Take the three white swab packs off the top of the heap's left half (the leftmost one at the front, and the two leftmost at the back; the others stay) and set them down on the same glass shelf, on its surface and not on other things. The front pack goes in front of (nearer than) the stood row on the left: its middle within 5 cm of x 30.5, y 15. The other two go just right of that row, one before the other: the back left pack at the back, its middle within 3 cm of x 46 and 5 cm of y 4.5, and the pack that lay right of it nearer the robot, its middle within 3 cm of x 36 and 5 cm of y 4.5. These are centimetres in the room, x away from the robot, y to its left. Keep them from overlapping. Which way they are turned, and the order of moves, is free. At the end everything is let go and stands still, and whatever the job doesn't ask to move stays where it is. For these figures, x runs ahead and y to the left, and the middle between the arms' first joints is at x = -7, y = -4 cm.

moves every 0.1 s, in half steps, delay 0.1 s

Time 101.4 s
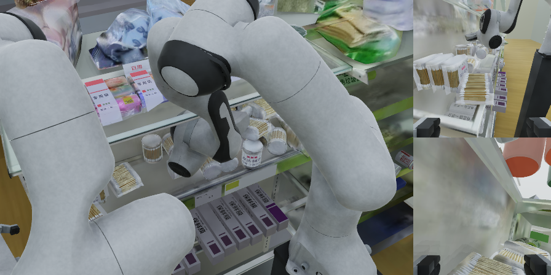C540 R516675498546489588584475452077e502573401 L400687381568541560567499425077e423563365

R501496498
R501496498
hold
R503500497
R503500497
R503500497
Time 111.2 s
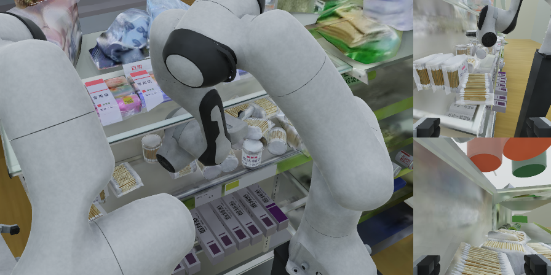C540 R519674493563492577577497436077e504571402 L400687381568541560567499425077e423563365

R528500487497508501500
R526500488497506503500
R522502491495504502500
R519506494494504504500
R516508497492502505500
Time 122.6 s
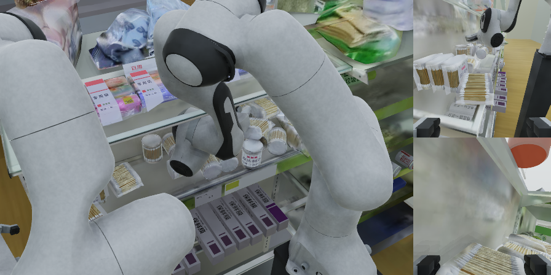C540 R516677499544495590587475456077e504571404 L400687381568541560567499425077e423563365

R498504493497512501500
R495502492499512502500
R489500494500512500500
R487500495500510500500
R488500498503506499500
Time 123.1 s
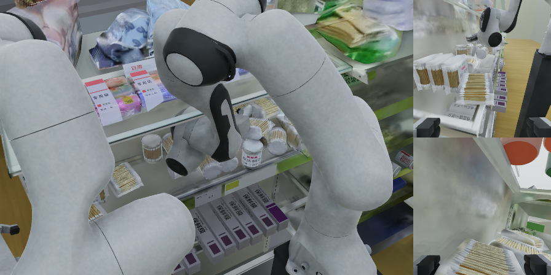C540 R517678497551497586583475450077e505571403 L400687381568541560567499425077e423563365

R490498498
R491498501
R491498501
R491498501
R491498501
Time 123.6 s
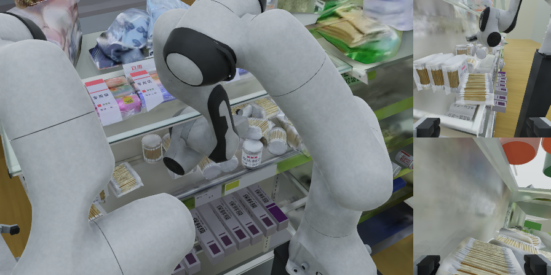C540 R517678496552498585582475449077e505571403 L400687381568541560567499425077e423563365

R490498503
R493498502
R495500502
hold
R501504503
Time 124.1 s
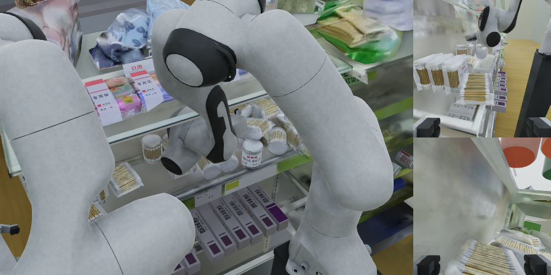C540 R516677496552497585582476449077e504571403 L400687381568541560567499425077e423563365

R502504505
R502504505
R501504504
R501502503
hold
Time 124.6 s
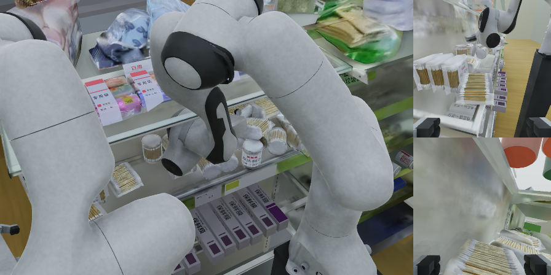C540 R516678496552496585582475448077e504572403 L400687381568541560567499425077e423563365

hold
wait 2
R504498501497502501500
R508498503
R511498506
R512500507499502502500
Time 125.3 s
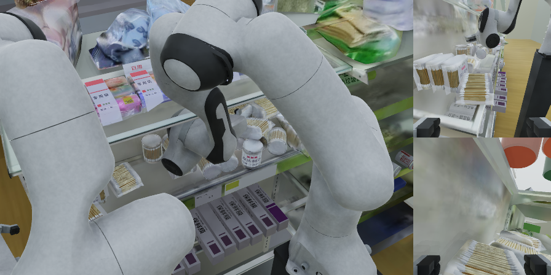C540 R516678497553495585582475448077e503572403 L400687381568541560567499425077e423563365

R513502505497504501500
R514502503
R515502501499506502500
R513502500499508502500
R510504497499508504500
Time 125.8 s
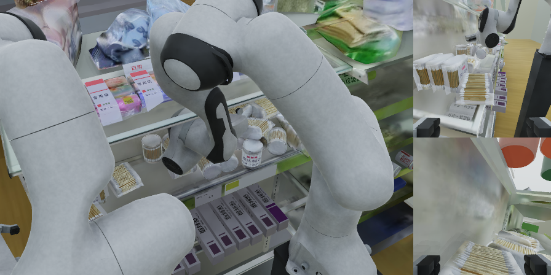C540 R517677497554495584581476446077e503572403 L400687381568541560567499425077e423563365

R506504496501508504500
R505504498502506507500
R505506498503502510500
R505508498505498515500
R508510496506496519500
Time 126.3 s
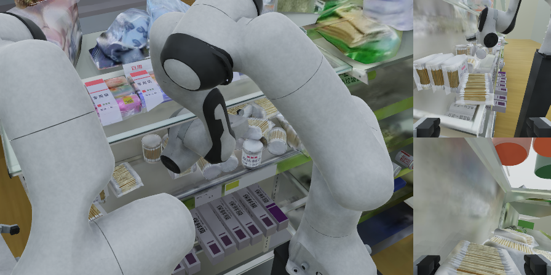C540 R518677496557496582580479443077e503572403 L400687381568541560567499425077e423563365

R508512495505496521500e514488514
R511514493503494520500
R511516493500494519500
R510516495498494516500
R509514499497494514500
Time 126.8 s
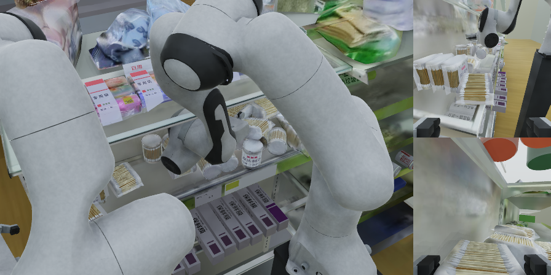C540 R519678495557497582581490443077e503572403 L400687381568541560567499425077e423563365

R506510500497494509500
R506510500495494507500
R506508500494494504500
R506508500494494504500
R506506500494494504500
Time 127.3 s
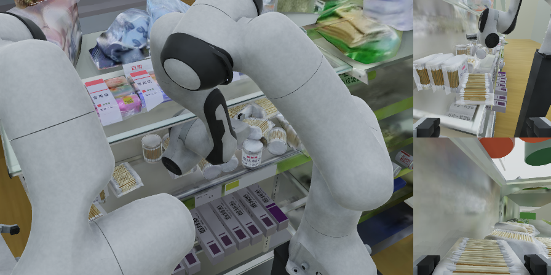C540 R519679495556498583582493444077e504572403 L400687381568541560567499425077e423563365

R504502499494496504500
R503500497494498504500
R501498496
R501498496
R501496498
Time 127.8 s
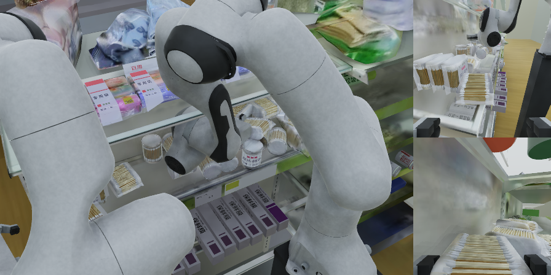C540 R520680496555501584584493446077e505570405 L400687381568541560567499425077e423563365

hold
R497496501
R497496503
R497496503
R497496503
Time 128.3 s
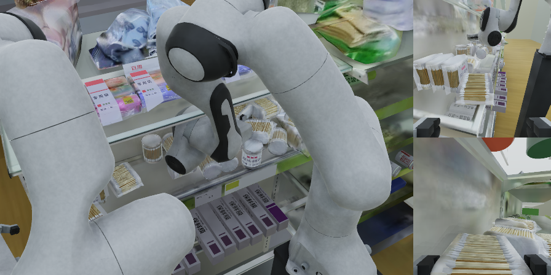C540 R520680495555502584584493446077e506570405 L400687381568541560567499425077e423563365

R497496503
R497496503
R497496501
R497496501
R497496501
R497498501
R497498501
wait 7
R502502501501502498495
R502502501501502498495
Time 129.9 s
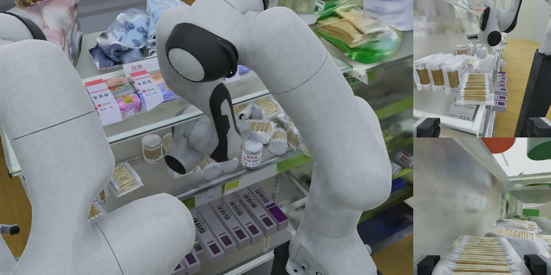C540 R520679495554501584584493446076e506570405 L400687381568541560567499425077e423563365

R500502500501502498493
R500502500500502500493
R500502500502502501493
R500502500502502501493
R502502501502502501495
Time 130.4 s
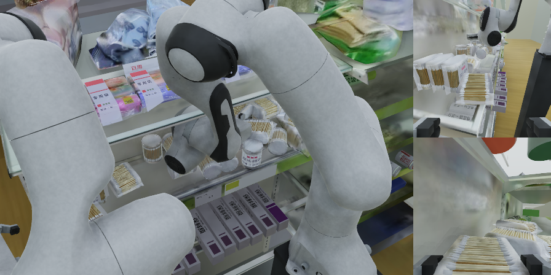C540 R519679495554501584584493446071e506570405 L400687381568541560567499425077e423563365

R502502501502502501495
R503504499500502500506
R503504499
hold
hold
hold
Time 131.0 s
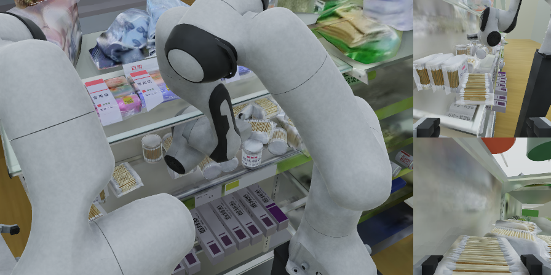C540 R520679495555501584583493445071e505570405 L400687381568541560567499425077e423563365

hold
hold
R498490495506500496500
R495478492511500493500
R482468474516492491500
R468464459517486489500
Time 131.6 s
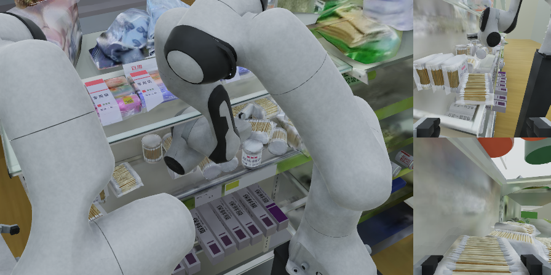C540 R520678495555497583583493445071e505570403 L400687381568541560567499425077e423563365

R457476438510478491500
R450490420503470492500
R450498409497466497500
R465498428496472499500
R466498430495470502500
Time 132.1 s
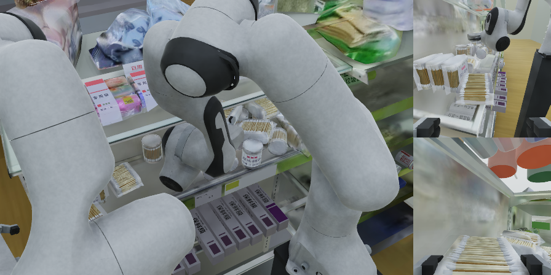C540 R509677483542490590590489457071e503571395 L400687381568541560567499425077e423563365

R463498431492468504500
R456502427487464506500
R465496438489470507500
R461490433487468506500
R458486429487466508500
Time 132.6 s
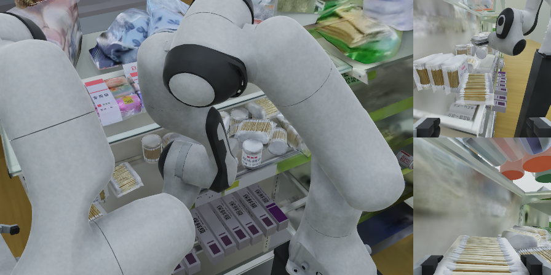C540 R502680473529493595594486470071e503570388 L400687381568541560567499425077e423563365

R450484420485462507500
R463484433487468508500
R462480429484468509500
R461478426482466508500
R453478419480464510500
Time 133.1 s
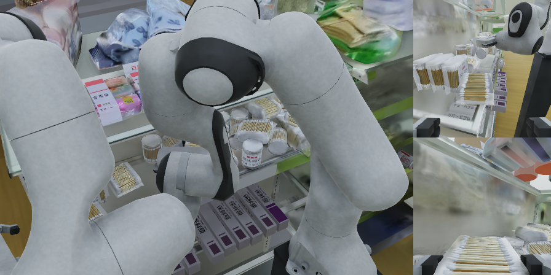C540 R494680461513499599598486487071e506565383 L400687381568541560567499425077e423563365

R464478434482470508500
R461478431480468510500
R458480427478466509500
R450482420476464508500
R463480433480470508500
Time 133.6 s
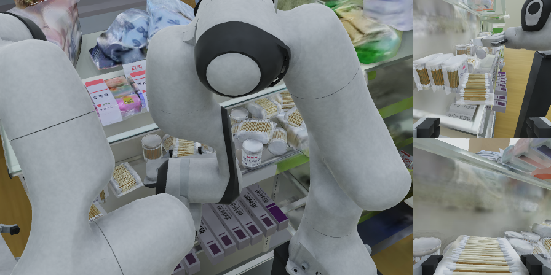C540 R484679447495508600599488506071e512559379 L400687381568541560567499425077e423563365

R456478433479466505500
R449478435477462504500
R450478439478462503500
R445484435476458502500
R440488431477454500500
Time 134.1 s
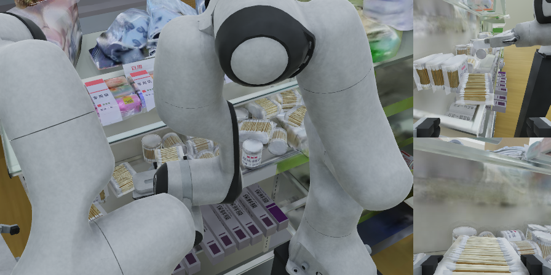C540 R474679437477518596596492525071e517555377 L400687381568541560567499425077e423563365

R453490442481462500500
R453494441482458498500
R451500435480452497500
R456514435478444496500
R463524438478442501500
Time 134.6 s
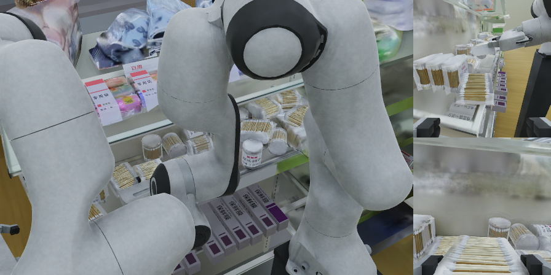C540 R464682428457527586588492547071e519554377 L400687381568541560567499425077e423563365

R479544458485446507500
R492564480491450512500
R490564505503472516500
R478558520510492519500e417578470
R459542526509506516500e432568477
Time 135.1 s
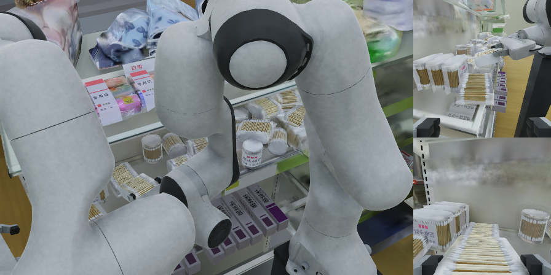C540 R460689423435528571573497568071e515557376 L400687381568541560567499425077e423563365

R445526523504514512500
R446512521500516511500
R455500520499516508500
R466496517499516504500
R475496516497514501500
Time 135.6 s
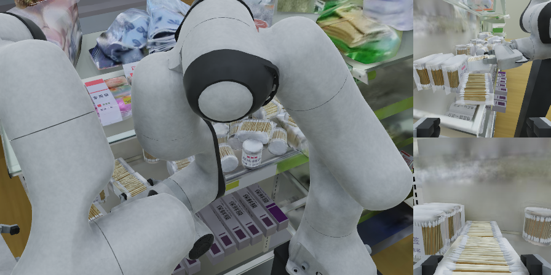C540 R453693428440520577579498562071e505567374 L400687381568541560567499425077e423563365

R479498516496514499500
R484500515494510498500
R486502516494506498500
R487502519494504498500
R489502519
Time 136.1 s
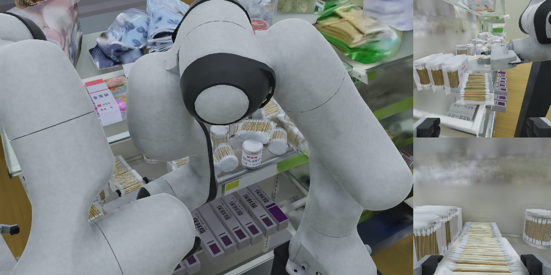C540 R450693430444519581582499557071e504568374 L400687381568541560567499425077e423563365

R490502516
R491502512
R493502508
R494502506
R494500504
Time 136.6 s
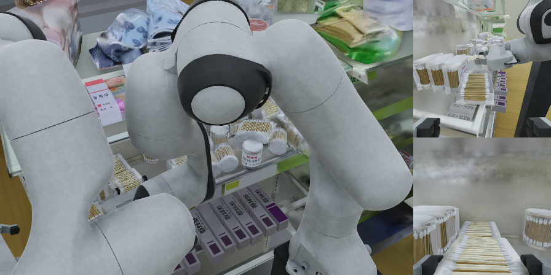C540 R449694432446519582583499556071e504568375 L400687381568541560567499425077e423563365

R494500504
R494498504
R497496503
R498496499
R499496497
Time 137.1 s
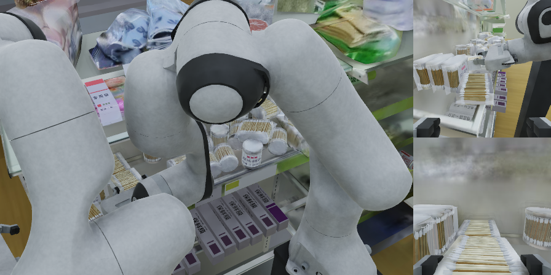C540 R448694433447521582584499555071e504569376 L400687381568541560567499425077e423563365

R499496496
R500496494
R500496494
R502496494
R503496497
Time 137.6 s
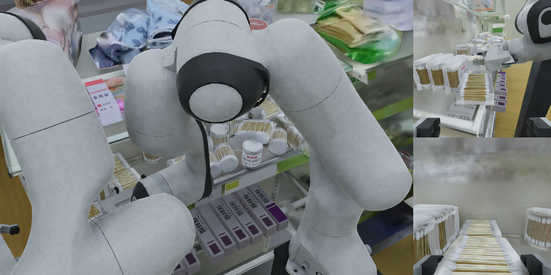C540 R448694433446521581583499556071e504568376 L400687381568541560567499425077e423563365

R505496498
R506498500
R506498500
R504498499
hold
